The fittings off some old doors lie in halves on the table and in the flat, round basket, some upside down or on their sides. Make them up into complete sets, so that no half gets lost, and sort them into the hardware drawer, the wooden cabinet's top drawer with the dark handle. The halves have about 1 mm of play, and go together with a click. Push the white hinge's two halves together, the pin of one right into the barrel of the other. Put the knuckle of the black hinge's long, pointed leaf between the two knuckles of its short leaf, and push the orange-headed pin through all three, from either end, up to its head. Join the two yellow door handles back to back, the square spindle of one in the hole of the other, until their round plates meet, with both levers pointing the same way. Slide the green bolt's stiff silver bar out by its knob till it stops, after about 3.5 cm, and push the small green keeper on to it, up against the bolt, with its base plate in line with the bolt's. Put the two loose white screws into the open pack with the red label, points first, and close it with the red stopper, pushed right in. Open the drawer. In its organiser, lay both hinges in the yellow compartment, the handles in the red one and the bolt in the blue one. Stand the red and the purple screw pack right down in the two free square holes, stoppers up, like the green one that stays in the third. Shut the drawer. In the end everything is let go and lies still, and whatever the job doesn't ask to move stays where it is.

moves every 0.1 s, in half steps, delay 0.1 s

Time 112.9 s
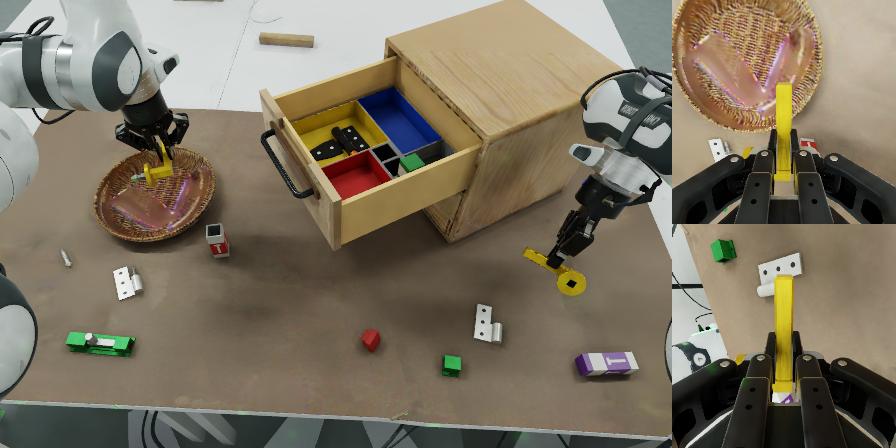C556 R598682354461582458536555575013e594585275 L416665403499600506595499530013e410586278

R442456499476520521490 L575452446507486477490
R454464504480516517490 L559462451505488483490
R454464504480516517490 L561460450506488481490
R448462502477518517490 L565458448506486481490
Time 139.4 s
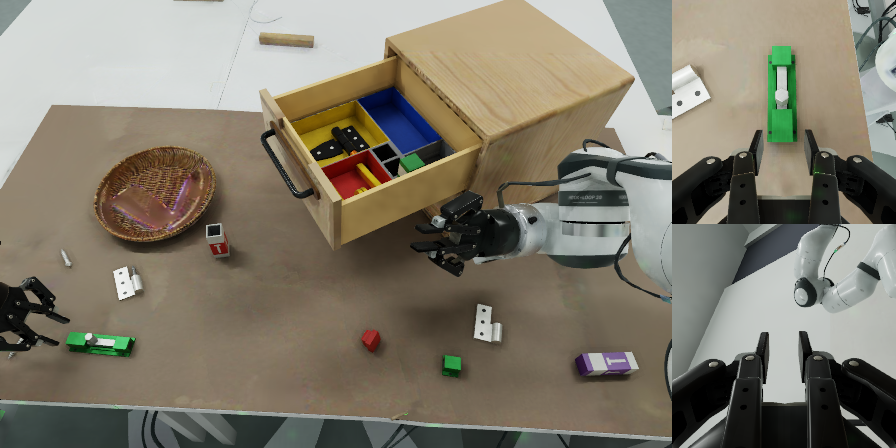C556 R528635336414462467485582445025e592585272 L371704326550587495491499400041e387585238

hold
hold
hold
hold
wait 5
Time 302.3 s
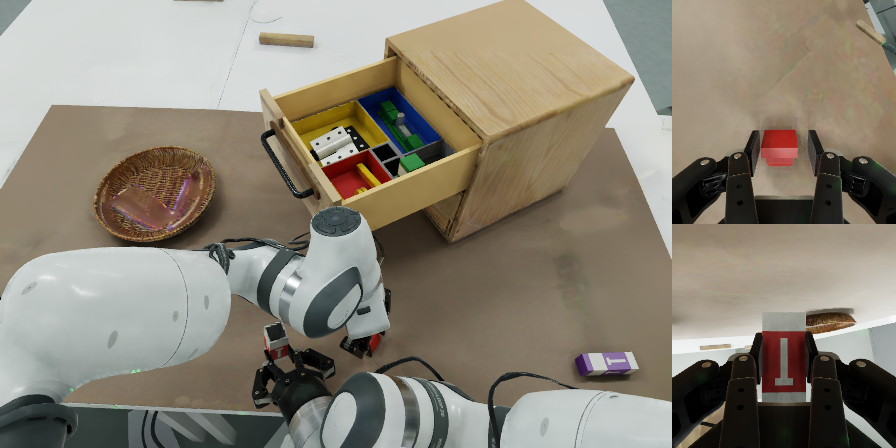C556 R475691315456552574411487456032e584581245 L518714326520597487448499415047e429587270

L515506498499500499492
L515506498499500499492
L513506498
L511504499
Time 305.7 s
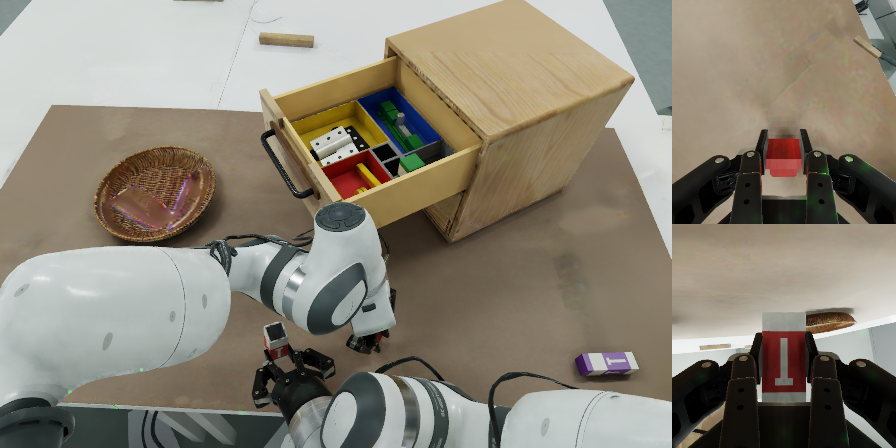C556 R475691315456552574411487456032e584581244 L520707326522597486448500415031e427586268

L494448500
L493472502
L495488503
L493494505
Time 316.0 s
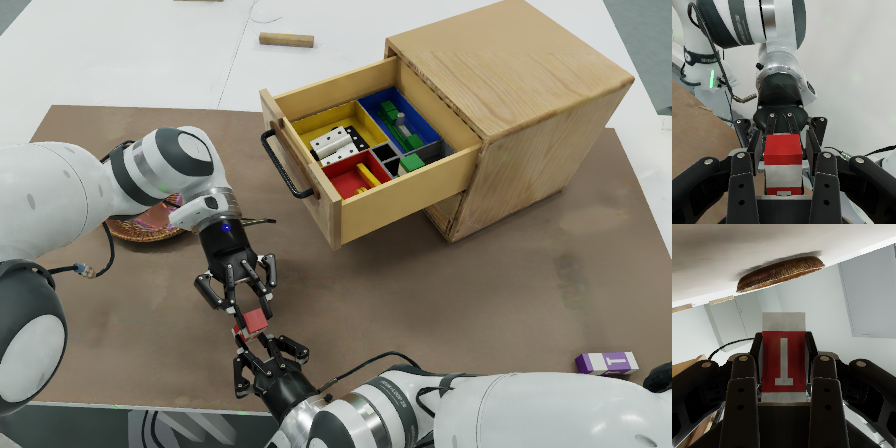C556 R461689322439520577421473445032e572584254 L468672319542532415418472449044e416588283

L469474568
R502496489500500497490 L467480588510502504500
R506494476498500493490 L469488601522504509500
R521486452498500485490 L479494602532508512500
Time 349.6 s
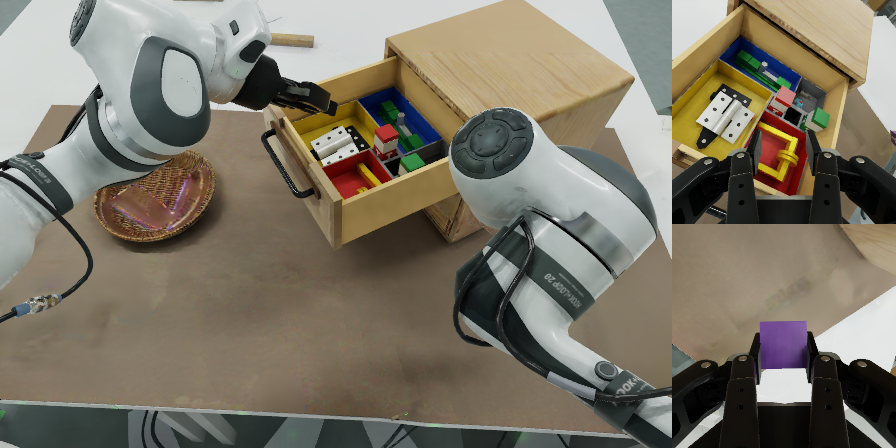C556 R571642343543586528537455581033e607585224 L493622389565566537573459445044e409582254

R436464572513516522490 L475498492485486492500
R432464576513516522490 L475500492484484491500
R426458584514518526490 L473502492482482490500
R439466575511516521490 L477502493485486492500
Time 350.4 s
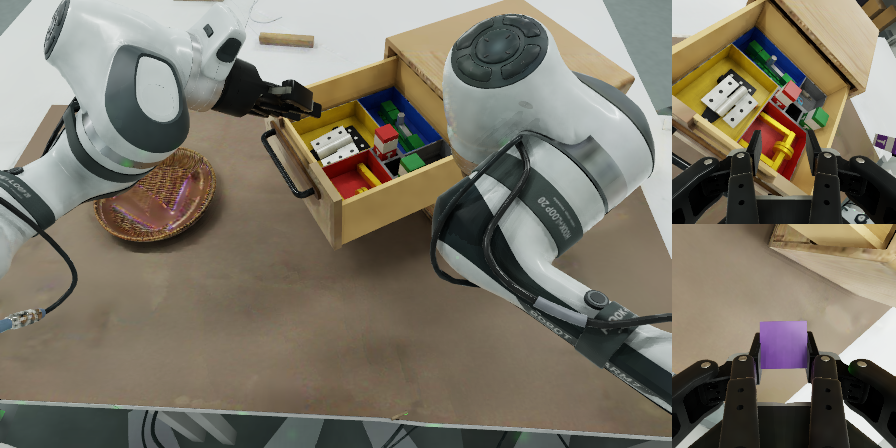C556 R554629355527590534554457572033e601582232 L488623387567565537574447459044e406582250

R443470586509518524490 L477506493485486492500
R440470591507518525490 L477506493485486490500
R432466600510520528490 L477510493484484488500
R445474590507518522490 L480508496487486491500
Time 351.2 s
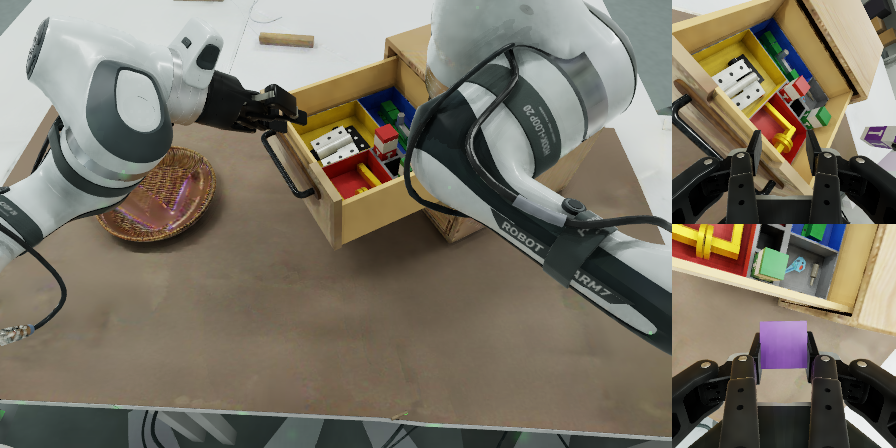C556 R538619369509592537571468563033e595581244 L482627385568563537573437474044e405582247

R448488601504518522490 L479508497487484491500
R446494610504520525490 L477508499487484491500
R439494620506522529490 L477512499485482490500
R454500606506518521490 L482508500488484492500
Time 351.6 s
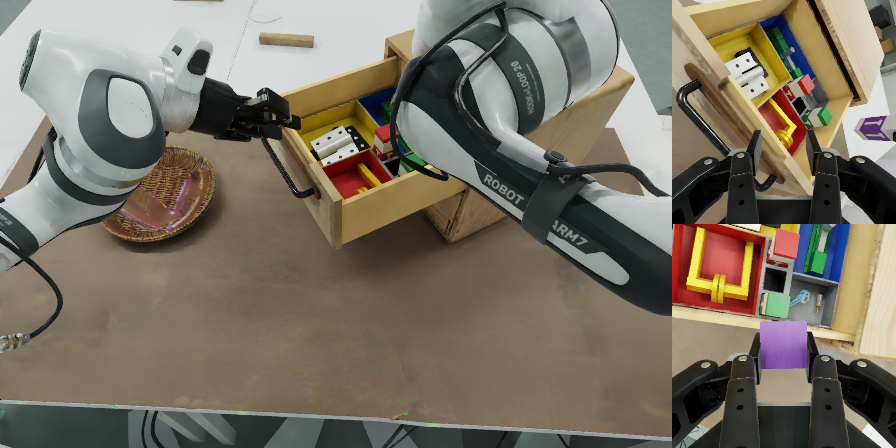C556 R531615377500592538578476558033e591581251 L480629383569563537571433481044e404582245

R463522609504520522490 L480510498485482490500
R467542610503522527490 L477514499484480488500
R478544601503520524490 L477512501485482490500
R492546584504518520490 L475516502484480488500
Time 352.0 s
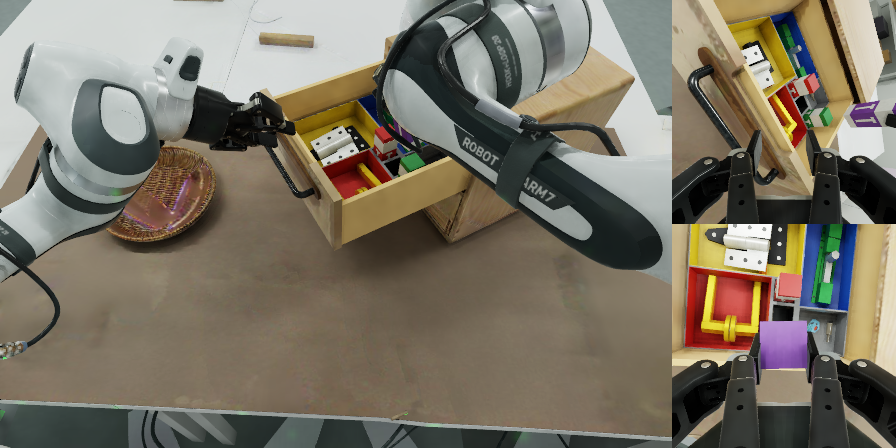C556 R525618387491592539583485553033e588581257 L478632382570562537569428490044e403582244

R500542567504514514490 L473518500482476487500
R503532551504512511490 L470522500479474484500
R507526541502510507490 L467524498479474484500
R508534536503510505490 L466524499478472483500
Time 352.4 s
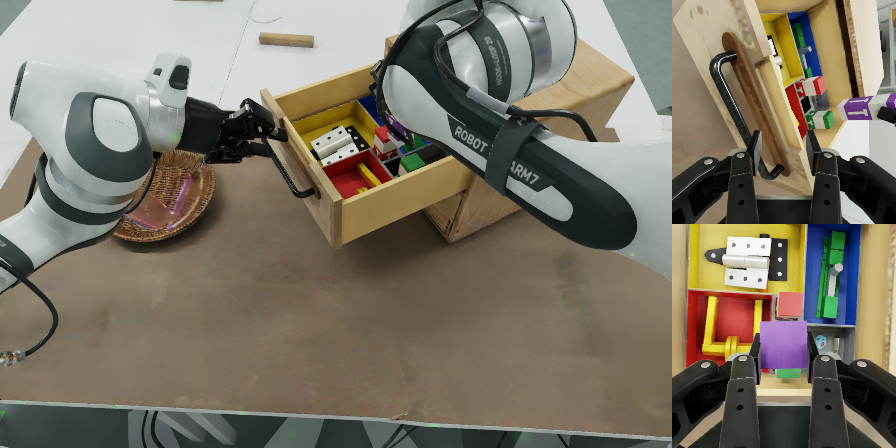C556 R524621391488591540585489551033e587582259 L474636381571560537564423503044e402582242

R509544535503510503490 L466524499478472483500
R511564533503508503490 L466522499478472483500
R512572532503508503490 L467518498478474486500
R513564530503508503490 L473510500485480490500
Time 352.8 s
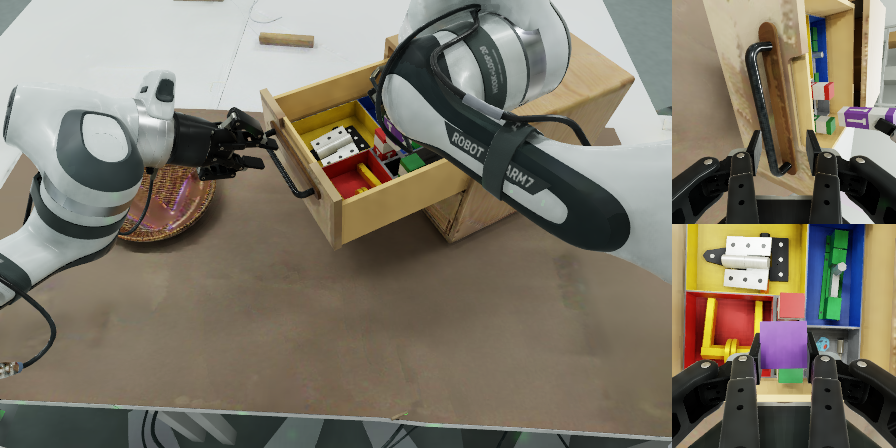C556 R524626392487591540585489551033e587582260 L470641380572558537556419519044e402583241

R514560526503508503490 L480502504490484494500
R514552526503508503490 L486498507493488496500
R516548525503508503490 L489496506494490498500
R517544523503508503490 L489496509497490497500
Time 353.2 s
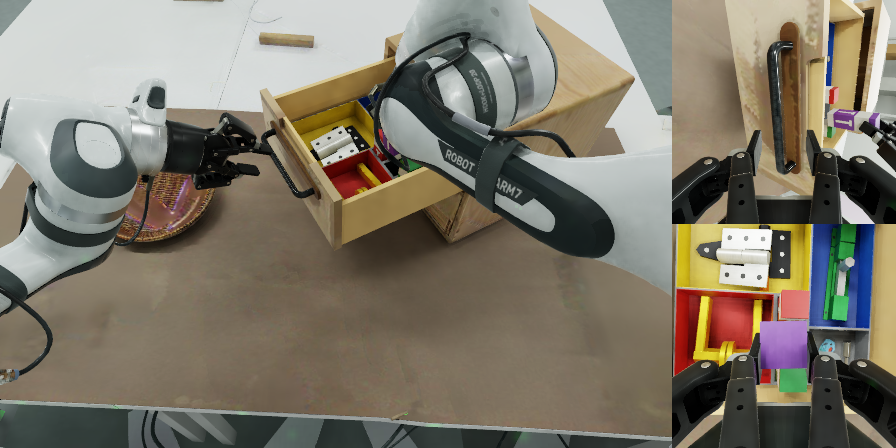C556 R524632392487591540585490551033e587582260 L468642379572558538553419524044e401583240

R517540523503510503490 L489494509497490497500
R515536522503508503490 L492494509497492497500
R515534522503508503490 L492492509499492499500
R515534522503508503490 L492492509497492500500
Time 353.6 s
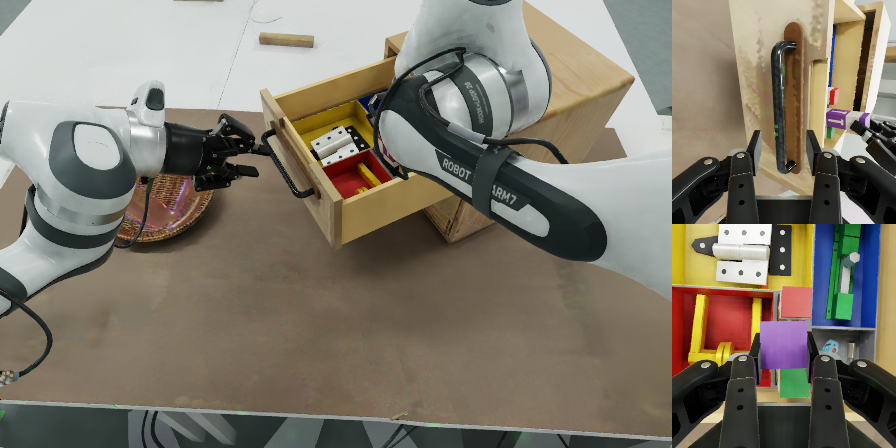C556 R524636392487591540586490551033e587582260 L468642379573557538552418525044e401583240

R515532522503508503490 L492492509499494501500
R515526522503508503490 L495494509
R515520522503508503490 L496496507
R515516522503508503490 L498498506
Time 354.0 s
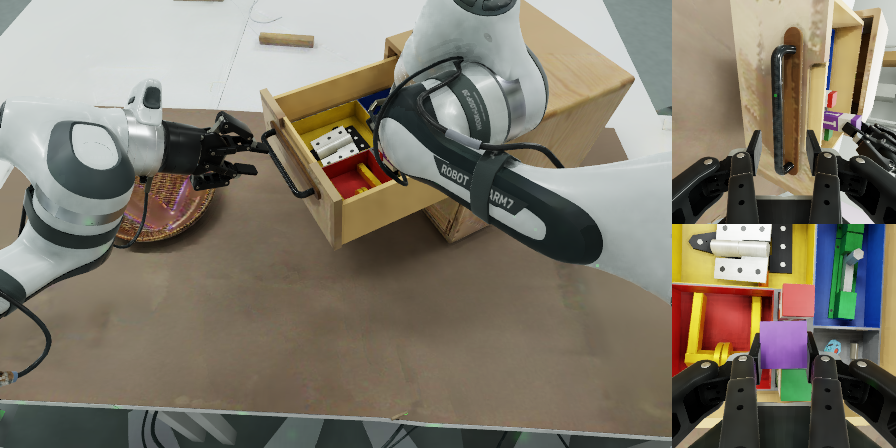C556 R524638392487591540586490551033e587582260 L467641380572557539550418527044e401583239

R515516522503508503490 L499500504
R512514519503506500490
R508512515
R502506510
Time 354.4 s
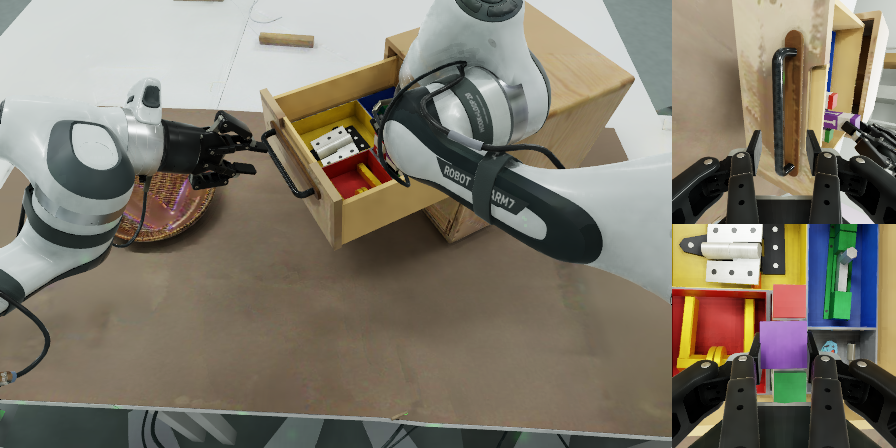C556 R526639394487590541587491548033e587582260 L467641380571558540551418527044e401583239

R501504508
R499502507
R499502507
R499500507
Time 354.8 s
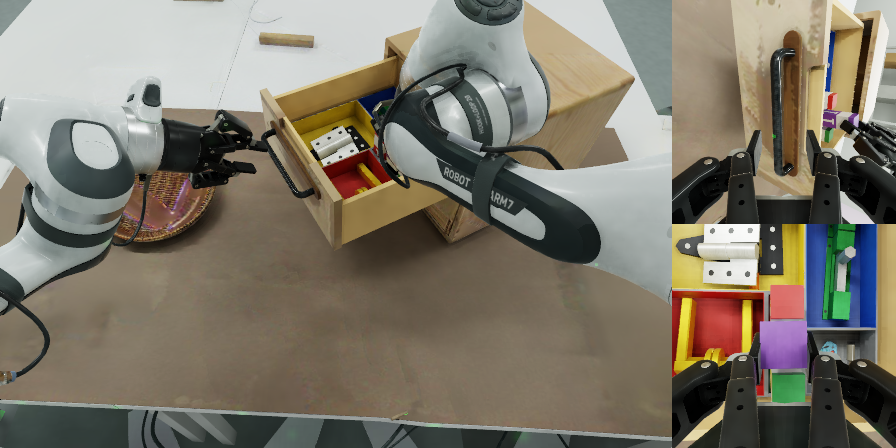C556 R526640394488590541587490548033e587582260 L467641380571558540551419527044e401583239

R499498504
R497496503
R497496503
R496496502
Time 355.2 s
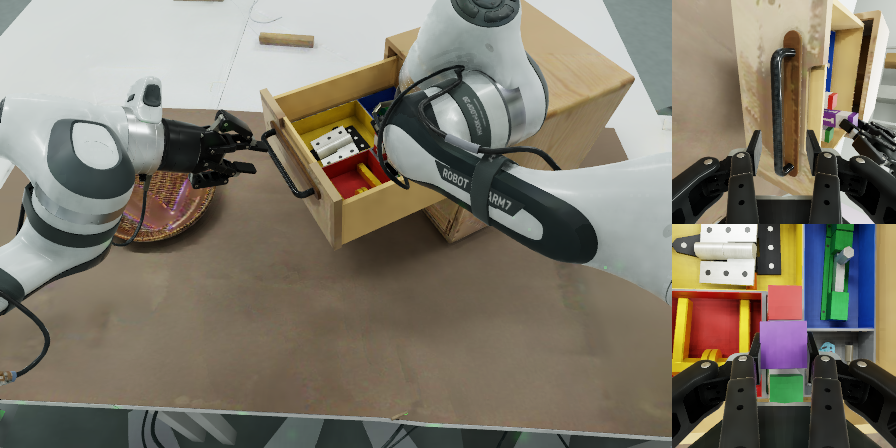C556 R526640395488590542587489548033e587582260 L467641380571558540551419527044e401583239

R496496502
hold
hold
hold
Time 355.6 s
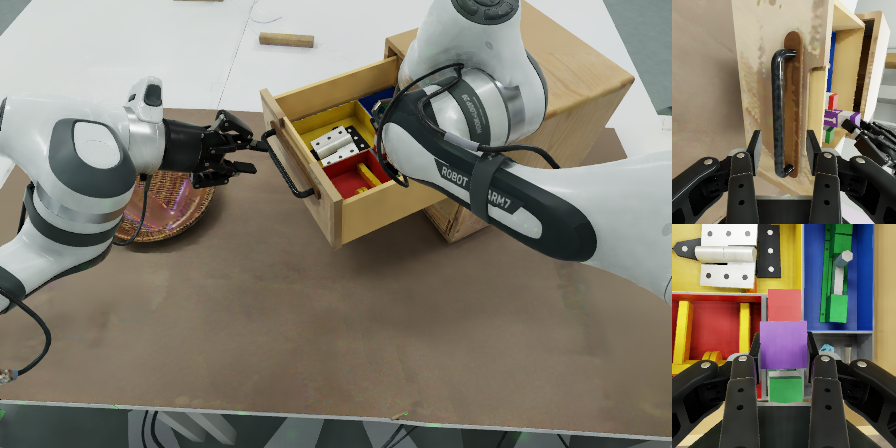C556 R526639395488590542587489548033e587582261 L467641380571558540551419527044e401583240

hold
R501502496
R503502497
R503500497
R503504497
R503506497497500500490
R504512496496500499490
R504518496
R504518496
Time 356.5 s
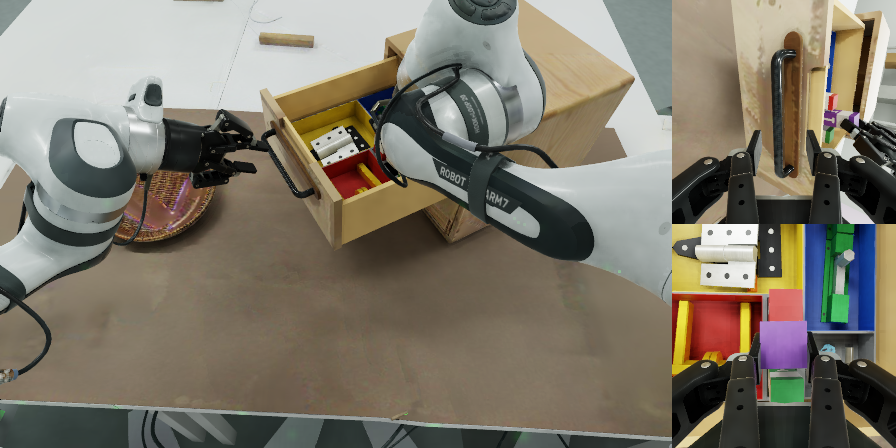C556 R526641395489590541587489548033e586582261 L467641380571558540551419527044e401583240

R503518497
R504516496
R504512496
R501510496
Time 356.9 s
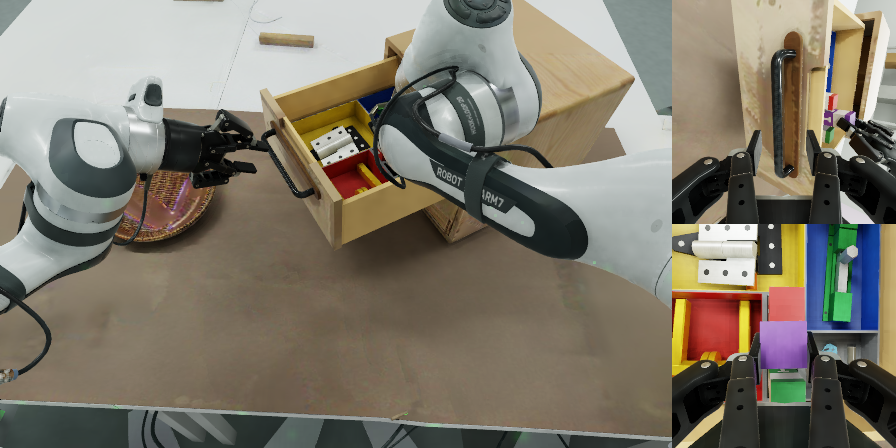C556 R526642395489591540587489548033e586582262 L467641380571558540551419527044e401583240

R497508497
R494508498
R490508499
R490510499
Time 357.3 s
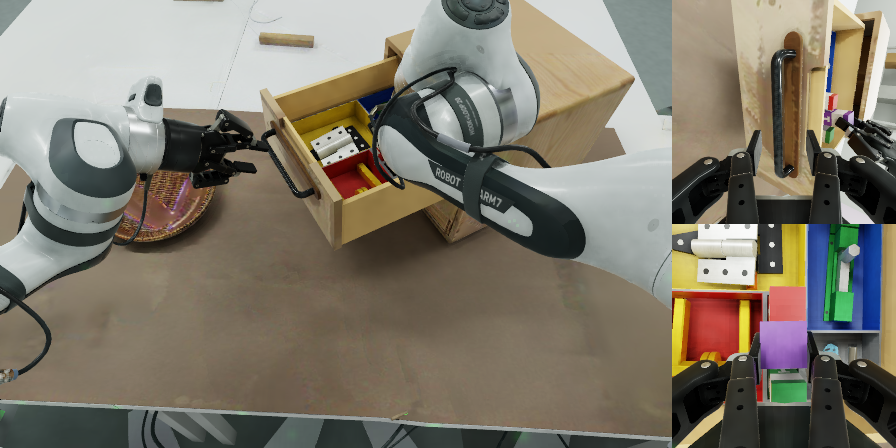C556 R525643395489591540587489548033e586582262 L467641380571558540551419527044e401583240

R492512501
R492514501
R493514499
R496514499500500506490
R500512497502500510490
R505510497505500515490
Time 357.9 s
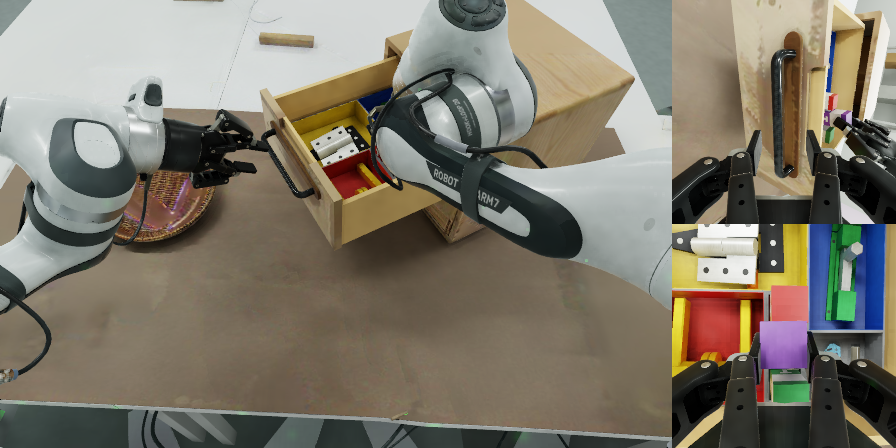C556 R525644395489591539587490548033e586582262 L467641380571558540551419527044e401583240

R510508495506500521490
R514504493509498524490
R518502492510498525490
R516506491510496522490
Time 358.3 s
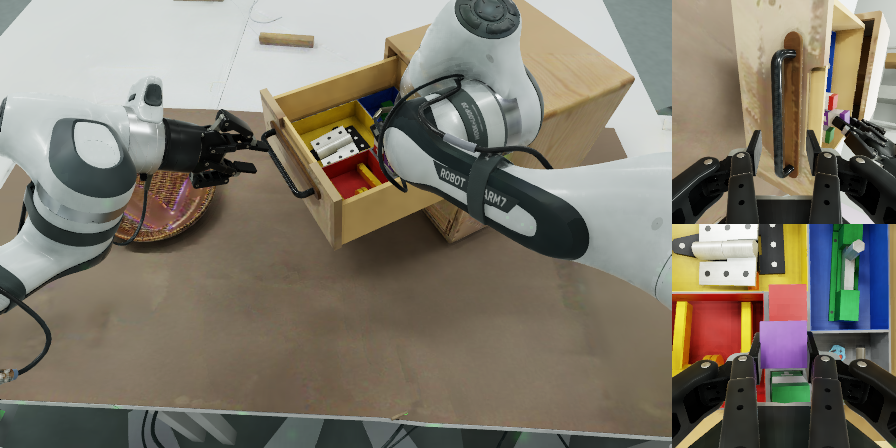C556 R526645395483590541589496546033e587582261 L467641380571558540551419527044e401583240

R515508492508496521490
R512518492508496515490
R509524492506496511490
R508520491506498508490
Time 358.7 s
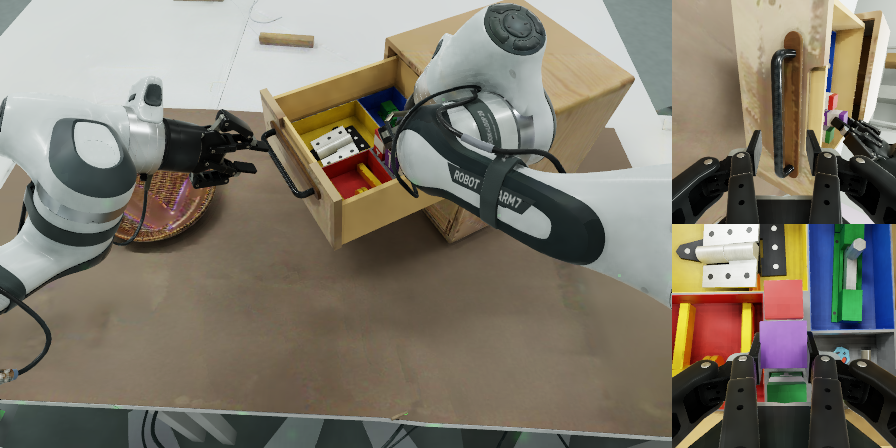C556 R527647395477588542589501546033e589582259 L467641380571558539551419527044e401583240

R507520493505498507490
R507518493505496507490
R507518493503496505490
R507518493503496505490
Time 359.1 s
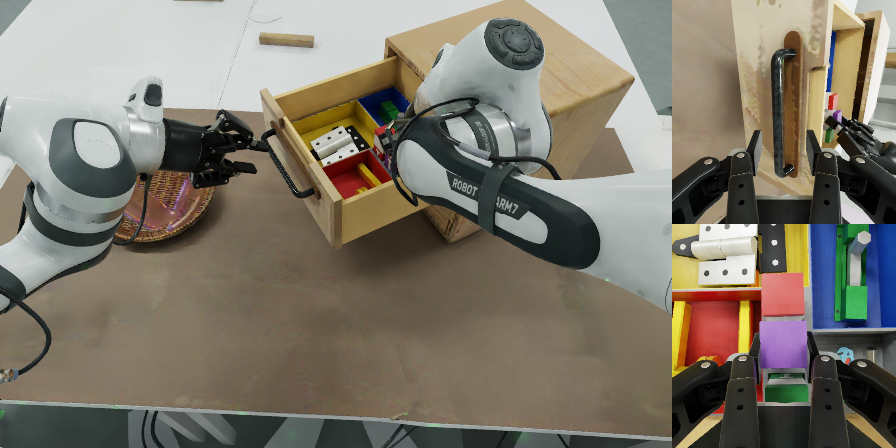C556 R527650395477588542589501547033e589582259 L467641380571558539551419527044e401583240

R505520494504498504490
R505522494504498504490
R505520494503498505490
R505514494503496505490
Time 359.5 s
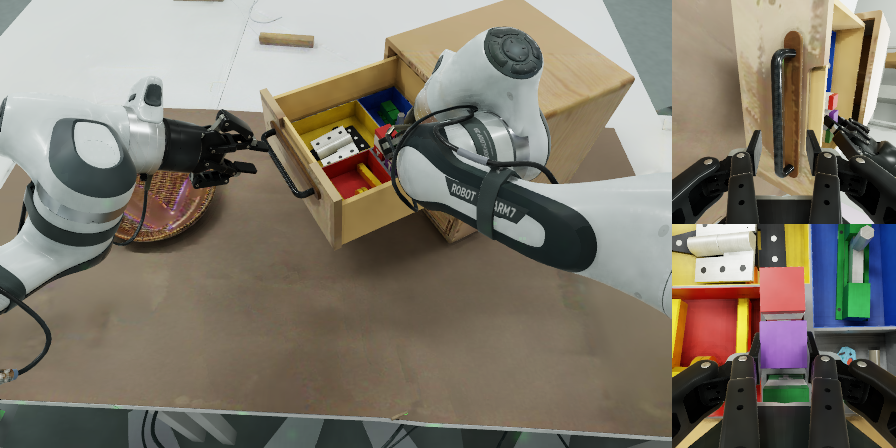C556 R527652395477587543589501546033e589582259 L467641380571558539551419527044e401583240

R504510496502496504490
R504508496
R504506496
R504506496
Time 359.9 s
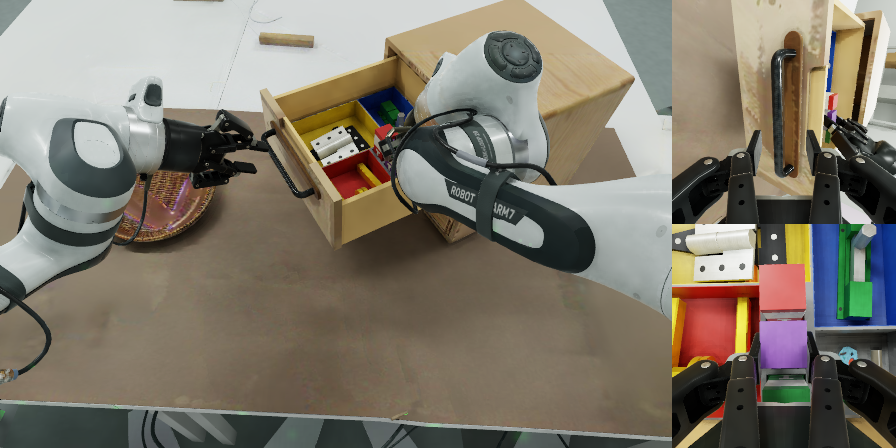C556 R527653395476587543588501547033e589582259 L467641380571558539551419527044e401583240

R505506494
R504506496
R504506496
R504506496
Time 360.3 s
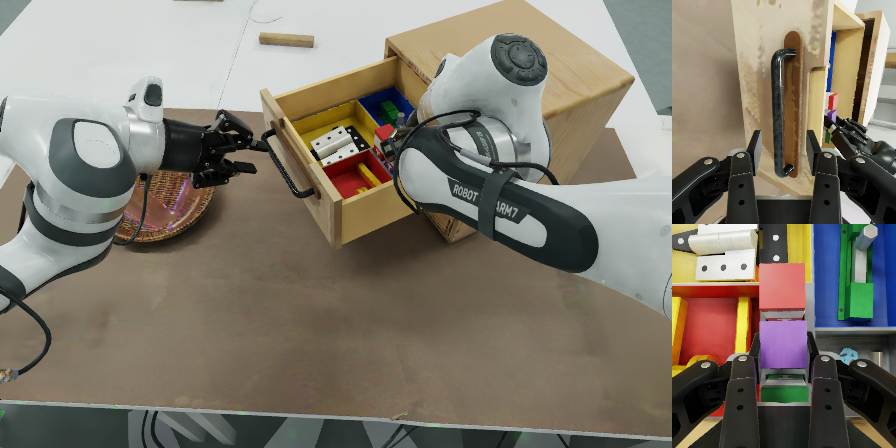C556 R527653395474586544588502548033e589581258 L467641380571558539551419527044e401583240

R504506496
R503506497
R503506497
R503506497
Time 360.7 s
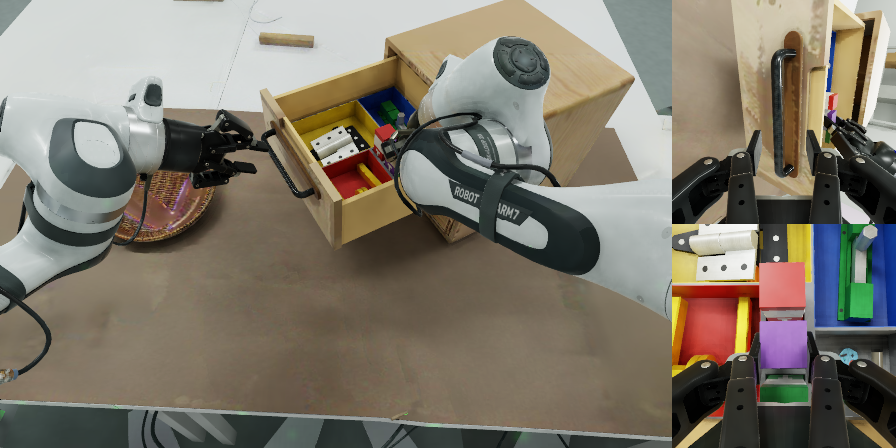C556 R527653395474586544588502548033e589581258 L467641380571558539551419527044e401583240

R503506497
R503506497
R503506497
R503506497
R503506497
R503506497499500499514
R503506497499500499511
R503506497499500499511
hold
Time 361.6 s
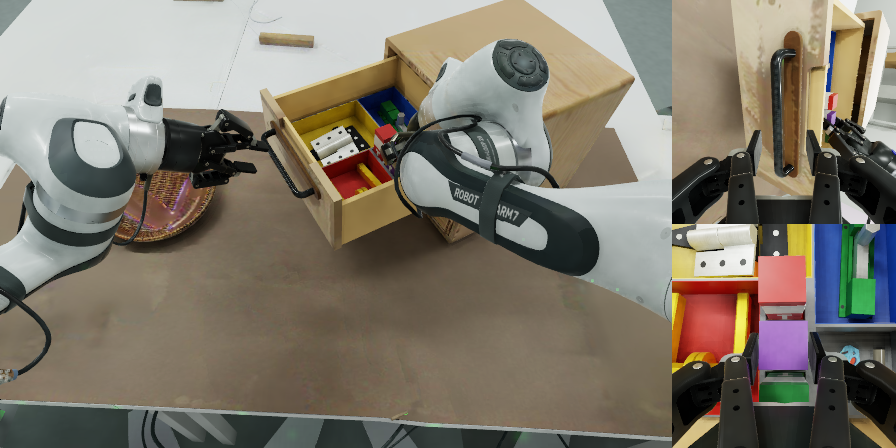C556 R528656393475587542588502548045e589581258 L467641380571558539551419527044e401583240

R496480507
R496474510
R496476510
R496480507
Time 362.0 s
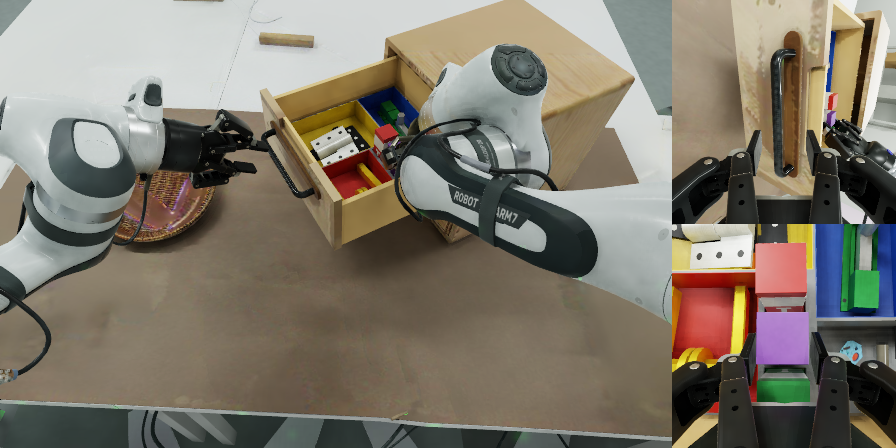C556 R528655394474587543588502548044e589581258 L467641380571558539551419527044e401583240

R499488504
R499496501
hold
R502492494 L504510501
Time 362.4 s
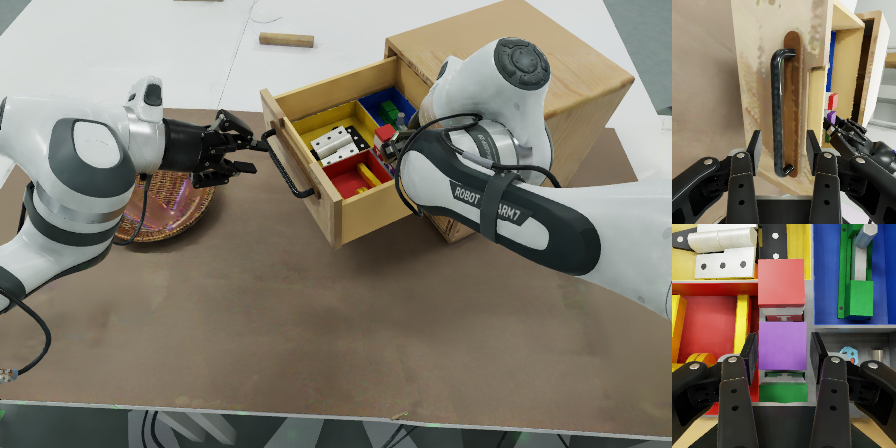C556 R528653394474586544588502548044e589581258 L467641380571558539551419527044e401583240

R506482490 L507520501
R513462477 L513526503
R519444469 L517530507
R525428460 L532536518
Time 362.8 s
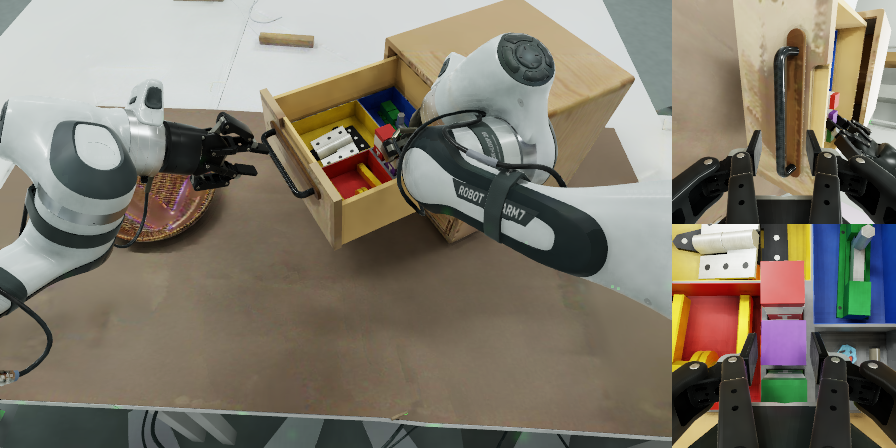C556 R528649393474586544587502548044e591581255 L468643379572558539551419528044e402583240

R527420457 L544542528
R528414463 L545542534501496501494
R525414469 L542538537503496503494
R520430480 L532526536503496503494
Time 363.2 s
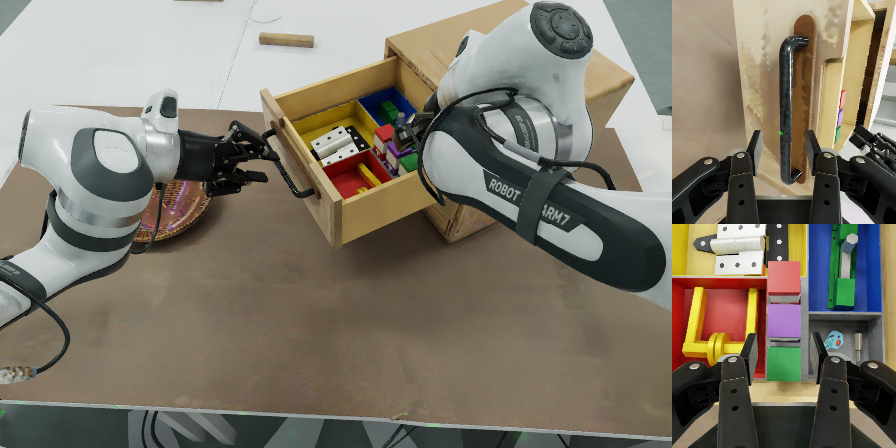C556 R532636387473586544587502550044e594580249 L473648380572558538551418528039e403582244

R515440489 L522516533503496503492
R512448495 L514508529503496503492
R511454499 L513504525503496503493
R510460501499506499500 L511504523503496503500
